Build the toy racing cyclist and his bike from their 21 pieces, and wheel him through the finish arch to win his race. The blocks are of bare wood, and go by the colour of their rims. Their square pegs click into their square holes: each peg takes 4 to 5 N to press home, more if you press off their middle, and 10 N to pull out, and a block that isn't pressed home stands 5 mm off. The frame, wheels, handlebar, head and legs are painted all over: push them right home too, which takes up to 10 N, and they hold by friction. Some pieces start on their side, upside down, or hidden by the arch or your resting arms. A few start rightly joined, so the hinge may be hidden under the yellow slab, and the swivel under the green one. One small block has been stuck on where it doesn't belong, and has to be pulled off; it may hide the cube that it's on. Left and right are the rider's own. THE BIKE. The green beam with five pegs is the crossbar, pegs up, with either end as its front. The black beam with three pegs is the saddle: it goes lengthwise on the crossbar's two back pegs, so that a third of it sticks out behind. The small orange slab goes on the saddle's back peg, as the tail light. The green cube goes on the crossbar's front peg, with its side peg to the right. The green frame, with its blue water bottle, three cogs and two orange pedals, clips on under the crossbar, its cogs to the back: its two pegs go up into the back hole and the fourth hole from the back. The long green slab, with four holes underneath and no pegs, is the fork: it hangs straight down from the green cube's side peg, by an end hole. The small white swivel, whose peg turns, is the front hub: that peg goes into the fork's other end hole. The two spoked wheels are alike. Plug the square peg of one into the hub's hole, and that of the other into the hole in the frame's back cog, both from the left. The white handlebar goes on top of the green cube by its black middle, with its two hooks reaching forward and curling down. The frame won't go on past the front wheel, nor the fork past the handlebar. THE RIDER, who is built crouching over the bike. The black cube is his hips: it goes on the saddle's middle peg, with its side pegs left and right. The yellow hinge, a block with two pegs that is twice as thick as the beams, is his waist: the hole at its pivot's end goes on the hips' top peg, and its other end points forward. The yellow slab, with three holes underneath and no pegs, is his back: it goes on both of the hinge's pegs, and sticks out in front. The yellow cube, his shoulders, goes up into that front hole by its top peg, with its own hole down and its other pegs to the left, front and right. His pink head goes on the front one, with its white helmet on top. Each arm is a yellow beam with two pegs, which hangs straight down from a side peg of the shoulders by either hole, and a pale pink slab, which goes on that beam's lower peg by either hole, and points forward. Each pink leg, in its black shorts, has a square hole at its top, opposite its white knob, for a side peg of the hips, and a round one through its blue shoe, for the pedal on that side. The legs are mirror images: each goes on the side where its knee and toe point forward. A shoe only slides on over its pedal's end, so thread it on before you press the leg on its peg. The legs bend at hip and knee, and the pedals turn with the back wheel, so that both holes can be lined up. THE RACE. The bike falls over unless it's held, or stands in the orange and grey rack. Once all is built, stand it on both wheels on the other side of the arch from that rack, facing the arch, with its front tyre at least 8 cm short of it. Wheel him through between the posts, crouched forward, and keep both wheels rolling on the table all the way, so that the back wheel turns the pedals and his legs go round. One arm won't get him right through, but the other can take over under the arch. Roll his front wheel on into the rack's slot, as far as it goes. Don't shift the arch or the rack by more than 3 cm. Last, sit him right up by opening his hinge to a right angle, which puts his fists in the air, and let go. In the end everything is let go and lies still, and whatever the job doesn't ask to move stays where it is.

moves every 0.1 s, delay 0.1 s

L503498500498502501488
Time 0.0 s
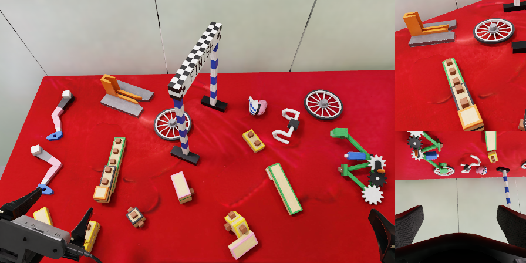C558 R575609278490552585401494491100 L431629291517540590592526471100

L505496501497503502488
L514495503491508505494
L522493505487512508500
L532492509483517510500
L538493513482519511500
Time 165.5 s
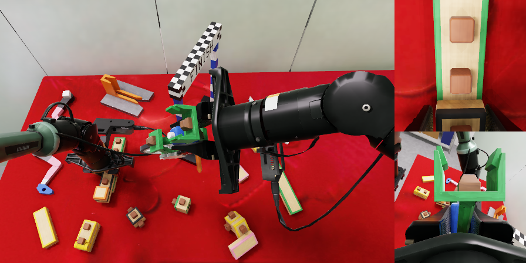C558 R488587301416550519495458591024 L436669323496600501599504490034

L500500500500500500471
L500500500500500500471
L500500500500500500471
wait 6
L499496500
L499493500
L498483499
L497474499501501501490
L491472499505504503490
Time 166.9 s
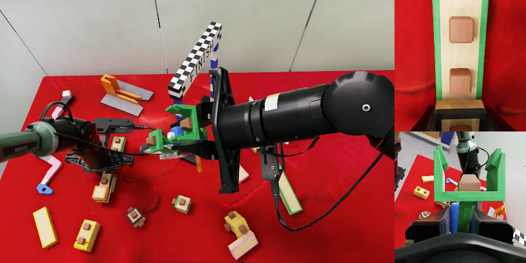C558 R488587301416550519495458591024 L436667323496600501599504490031

L486474500508507505490
L480479497514515509490
L475483494518520511490
L480485490522527511490
L488485487524532509490
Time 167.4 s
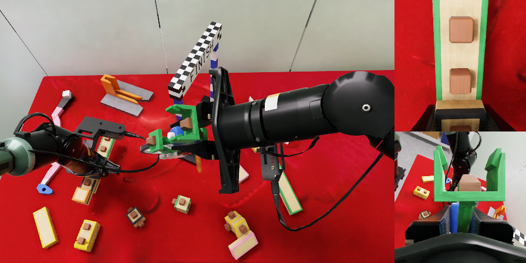C558 R488587301416550519495458591024 L428659319487598516595517474031

L508486482524536504490
L525486479523538500490
R508499503500501499490 L548482483521540495490
R516499507501502498490 L564477487520540492490
R536503513501504495490 L574472487519541490490
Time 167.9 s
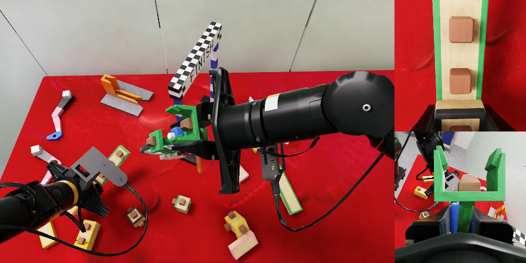C558 R490587301416551519495458591024 L438654309504587550568534435031

R553506519501507492490 L577469483519541490490
R563525518499507487490 L574468475518540490490
R564542514497507483490 L571468469517540490490
R560558503494504481490 L568466467514535486490
R555566495493501480490 L568464467510531481490
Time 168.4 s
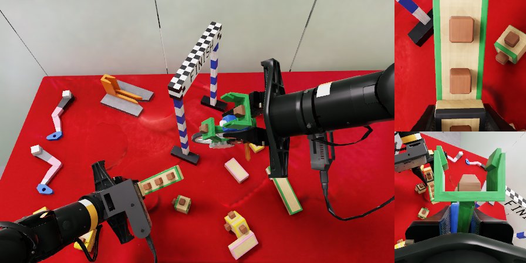C558 R510594309426562527499460591024 L465644300542572555534544417031

R542563481494494482490 L569456474505523473490
R532557472496489484490 L570448480500517467490
R517542471498487489490 L566440487497511463490
R507530473499488493490 L560435492495508461490
R497516480500492496490 L547440496496505466490
